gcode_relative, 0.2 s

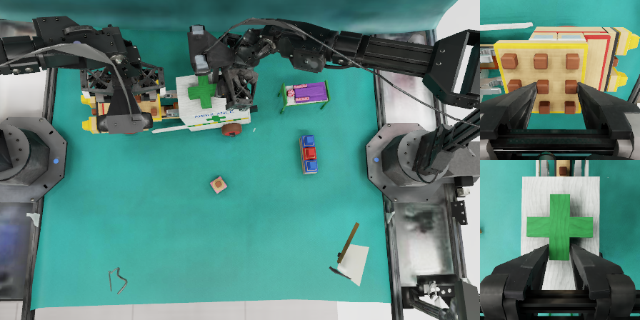R 138 4 152, -7 45 -89, 99 13 -1, 22. L 115 193 149, -2 17 -99, -14 98 17, 45. Camera -145 -12 826, 18 -5 -98, 0 -100 5

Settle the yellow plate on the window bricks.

T1 G91 G1 X-0.2 Y0.3 Z-0.4 A0.0 B0.0 C0.0 S0.0
T2 G91 G1 X0.0 Y0.0 Z0.0 A0.0 B0.0 C0.0 S0.0
